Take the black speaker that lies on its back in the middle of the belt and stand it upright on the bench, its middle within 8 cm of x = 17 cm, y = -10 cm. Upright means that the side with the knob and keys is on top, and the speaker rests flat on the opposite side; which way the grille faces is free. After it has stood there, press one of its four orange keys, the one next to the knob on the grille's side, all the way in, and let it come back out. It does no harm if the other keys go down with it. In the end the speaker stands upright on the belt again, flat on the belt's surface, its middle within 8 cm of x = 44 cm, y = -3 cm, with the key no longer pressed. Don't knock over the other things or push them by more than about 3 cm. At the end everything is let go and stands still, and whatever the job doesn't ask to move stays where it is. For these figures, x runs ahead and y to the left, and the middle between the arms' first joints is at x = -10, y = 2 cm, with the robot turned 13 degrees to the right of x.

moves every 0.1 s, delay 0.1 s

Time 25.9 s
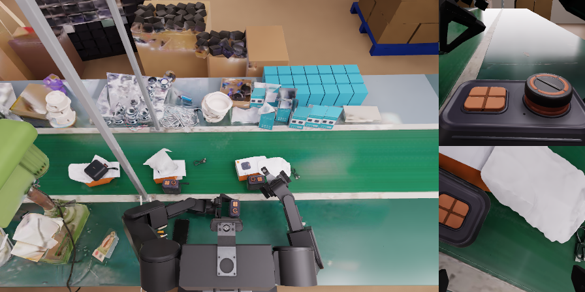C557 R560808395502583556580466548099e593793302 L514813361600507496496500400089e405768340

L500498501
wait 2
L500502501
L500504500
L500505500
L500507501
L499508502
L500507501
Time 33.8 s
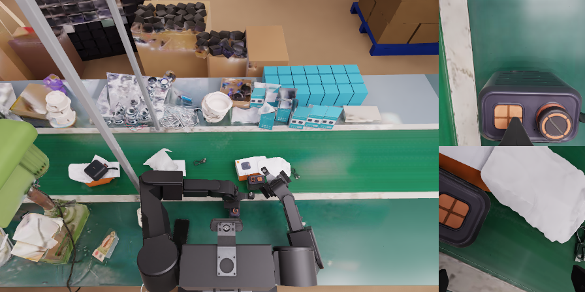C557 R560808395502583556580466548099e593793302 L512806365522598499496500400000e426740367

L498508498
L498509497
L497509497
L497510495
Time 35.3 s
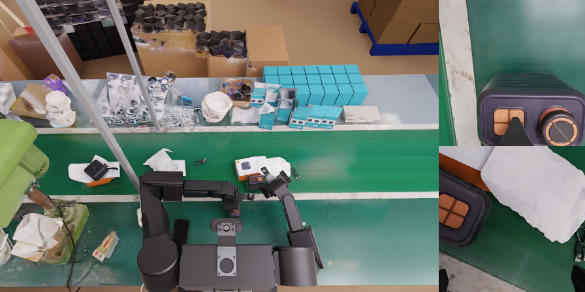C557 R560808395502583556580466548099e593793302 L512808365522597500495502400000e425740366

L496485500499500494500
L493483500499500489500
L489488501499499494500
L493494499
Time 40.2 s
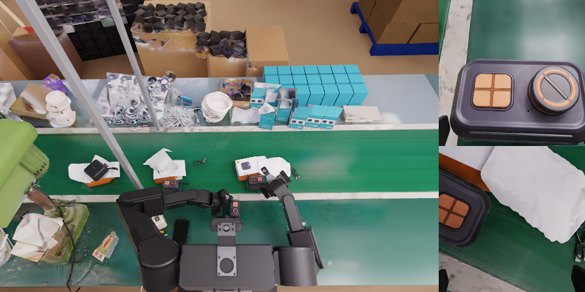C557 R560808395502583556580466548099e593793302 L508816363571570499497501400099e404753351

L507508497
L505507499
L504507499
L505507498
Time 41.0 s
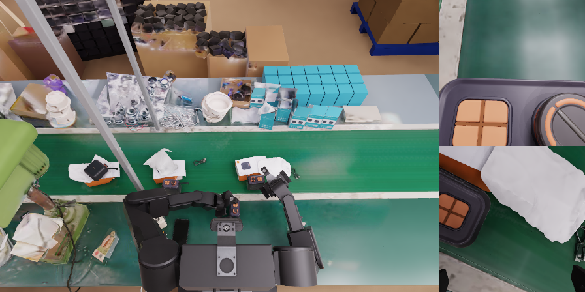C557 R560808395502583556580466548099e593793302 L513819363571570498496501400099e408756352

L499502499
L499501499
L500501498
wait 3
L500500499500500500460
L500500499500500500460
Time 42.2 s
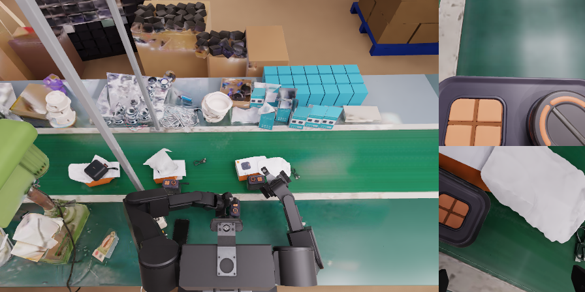C557 R560808395502583556580466548099e593793302 L512820362571570498496501400089e407756352

hold
L498487504500498500490
L496475508500497500490
L490472520500493499490
L486469534502488498490
L486472537504489499490
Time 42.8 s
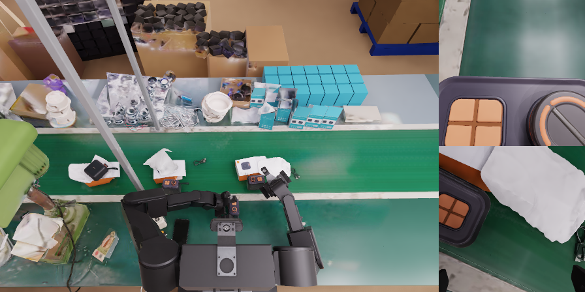C557 R560808395502583556580466548099e593793302 L509816367569572503507498400089e405754351

L487476535503489498490
L487480536502487498490
L487483533502489499490
L484487535502488499490
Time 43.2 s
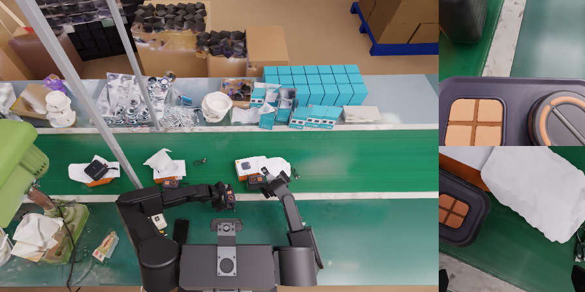C557 R560808395502583556580466548099e593793302 L505811377568572514522498402089e402752350

L482488541503486499490
L482490539502488499490
L480493538502487500490
L480493542502485500490
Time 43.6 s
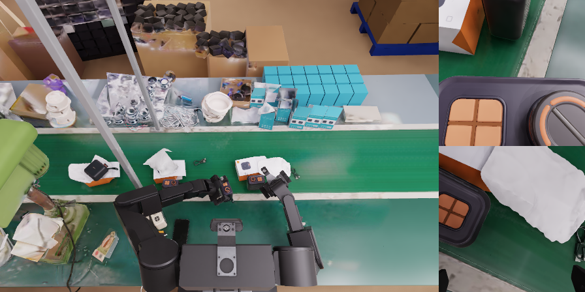C557 R560808395502583556580466548099e593793302 L500810388565571525537499407089e400751349

L482492536502488499490
L481496537502487500490
L480497540501485500490
L483498535501487500490
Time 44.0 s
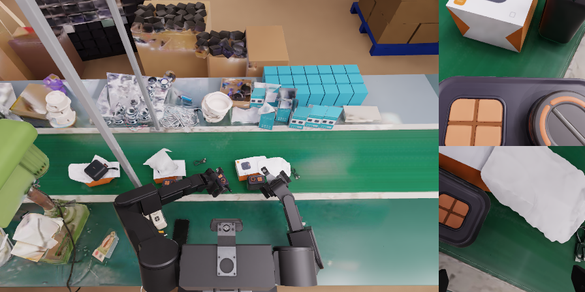C557 R560808395502583556580466548099e593793302 L493811401559572537554500416089e400751349

L487501531501489499490
L492502527501491498490
L492503526501491499490
L491504521500492499490
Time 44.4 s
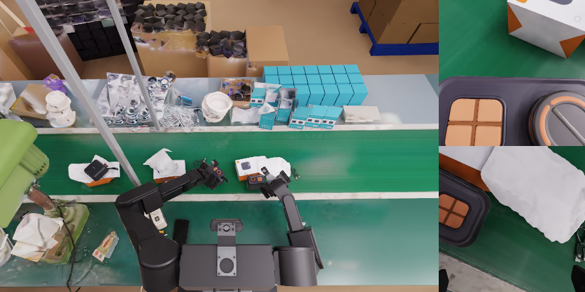C557 R560808395502583556580466548099e593793302 L489812410554571545563501422089e401752349

L494501514500495499490
L496502511500496499490
L498503509500497498490
L499504508500497498490
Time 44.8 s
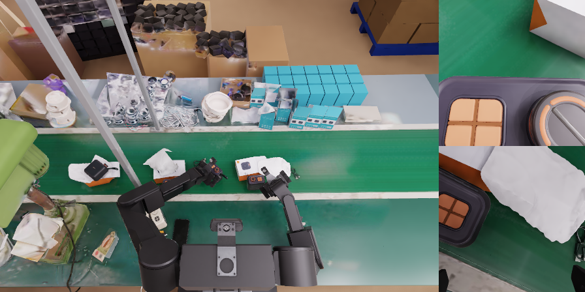C557 R560808395502583556580466548099e593793302 L487815414551571548568501427089e402753350

L498504508
L499503508
L499502508501497499490
L498503507501497499490
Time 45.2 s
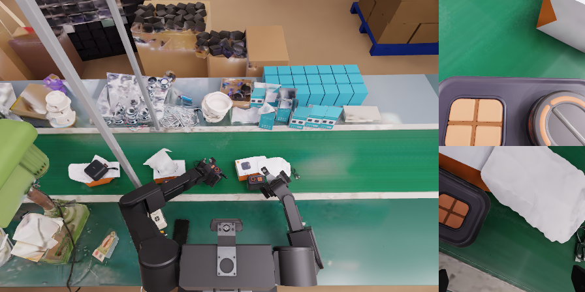C557 R560808395502583556580466548099e593793302 L486818415550571549570500429089e403755350

L500501505
L499498506
L500495505
L501495505
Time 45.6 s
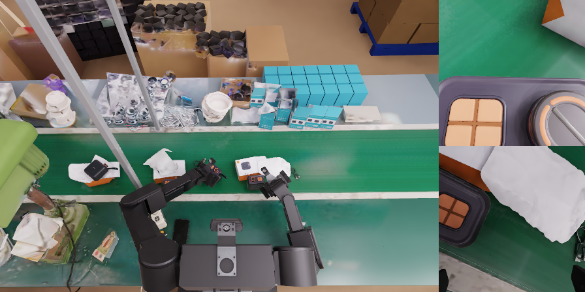C557 R560808395502583556580466548099e593793302 L485820416550571550571500429089e404755350

L501495505
L501494505
L500495504
L500496504
L500498502
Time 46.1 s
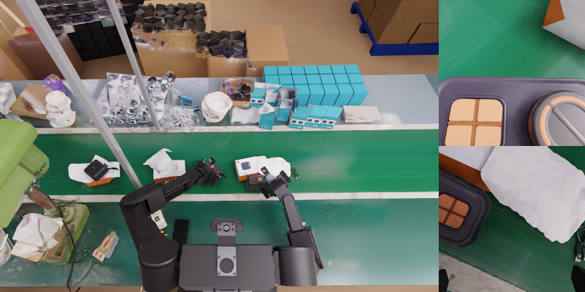C557 R560808395502583556580466548099e593793302 L486819416550571550571500429089e404755350

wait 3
L500501501
L500504500
L500505500
L500505499
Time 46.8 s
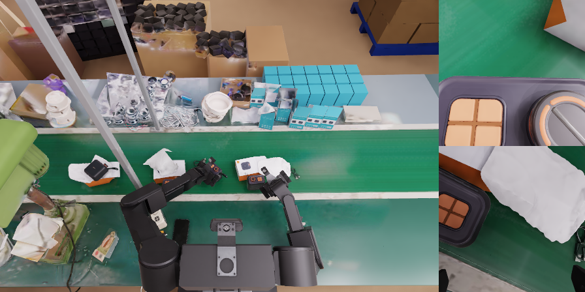C557 R560808395502583556580466548099e593793302 L486819417550570551571500430089e404755350

L500506499
L500507499
L500508498
L499508497
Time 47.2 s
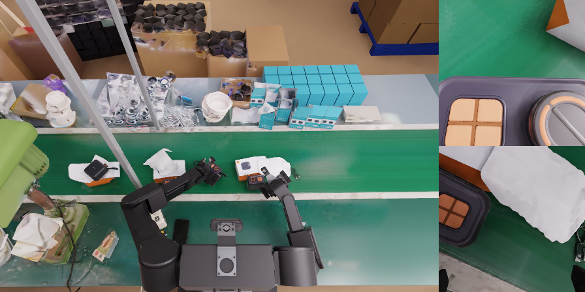C557 R560808395502583556580466548099e593793302 L486820418550570551571500430089e405756350

L499509496
L499510495
L500511495
L500511495
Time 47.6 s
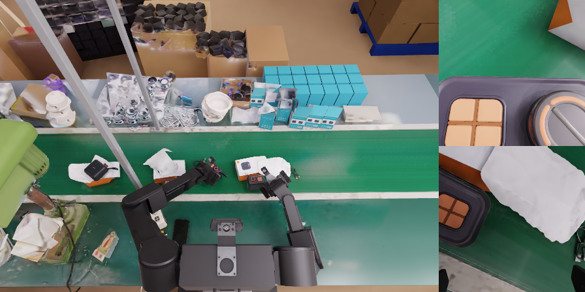C557 R560808395502583556580466548099e593793302 L486820418551569552571500430089e405756350

L500511495
L500500500500500500490
hold
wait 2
L500501499500500500514
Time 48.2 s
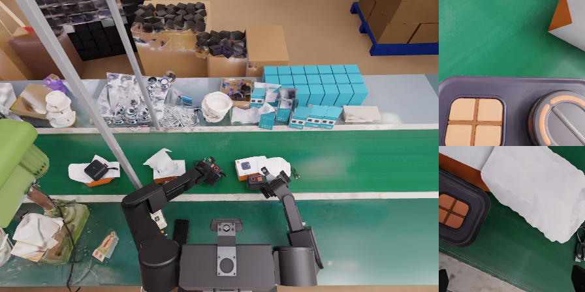C557 R560808395502583556580466548099e593793302 L486820418551569552571500430089e405756350

L500501499500500500512
L499500499500500500511
L498500498
L495496495
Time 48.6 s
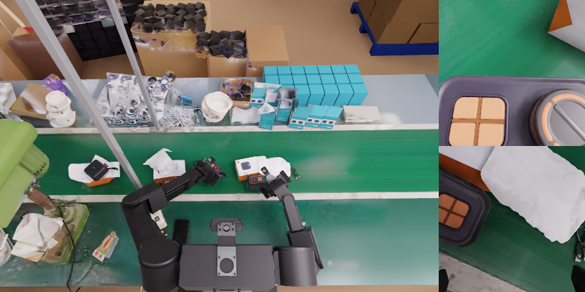C557 R560808395502583556580466548099e593793302 L486820418551569552571500430099e405756350

L491492492
L486484486
L481480482
L478473478
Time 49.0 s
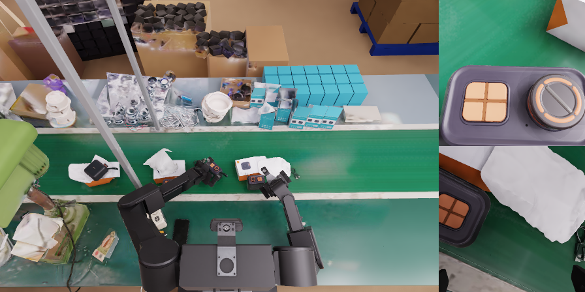C557 R560808395502583556580466548099e593793302 L481815415550569552572501430099e400754347

L479469474
L488478481
L497490491
L504497496
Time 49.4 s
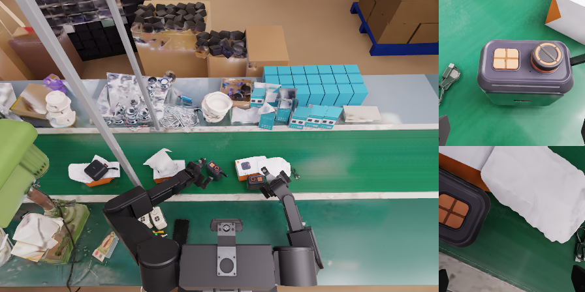C557 R560808395502583556580466548099e593793302 L475808410550569553572501431099e391750342

L504498496
L504498496
L504498496
L502499497
hold
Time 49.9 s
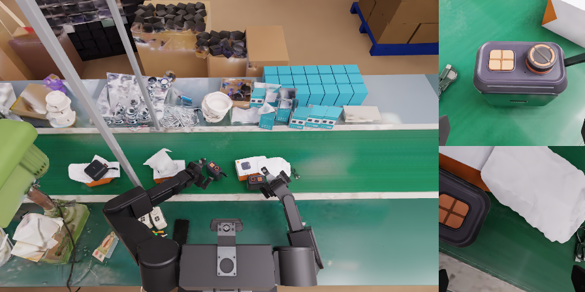C557 R560808395502583556580466548099e593793302 L476807409551569552571501430099e391750342

hold
hold
hold
hold
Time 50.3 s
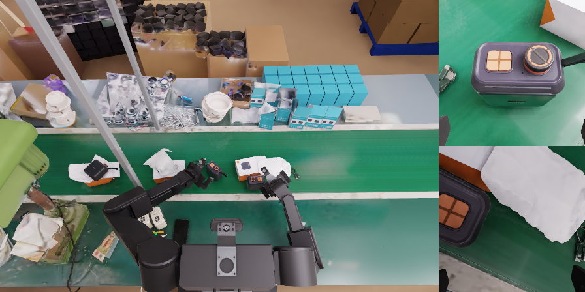C557 R560808395502583556580466548099e593793302 L476807409551569552571500430099e391750342

hold
hold
hold
hold
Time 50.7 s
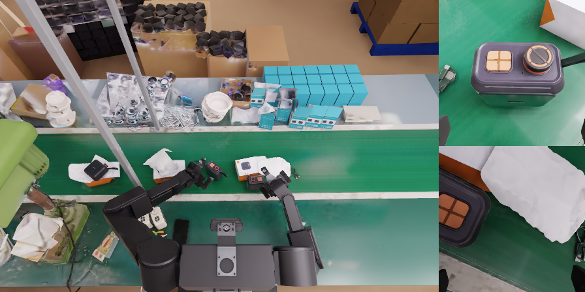C557 R560808395502583556580466548099e593793302 L476807409551569552571500430099e391750342

hold
hold
hold
hold
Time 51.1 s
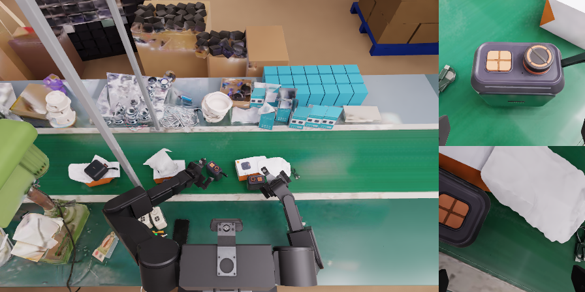C557 R560808395502583556580466548099e593793302 L476807409551569552571500430099e391750342

done
